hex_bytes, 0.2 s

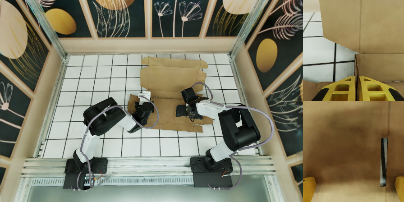R 209 948 447, 3 95 30, 99 0 -10, 89. L -26 911 536, 12 31 94, 99 -2 -12, 2. Camera 963, 0 87 49, 100 0 0

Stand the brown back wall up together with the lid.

8008008008008008000EB7D78017EF7FC87B803FFF
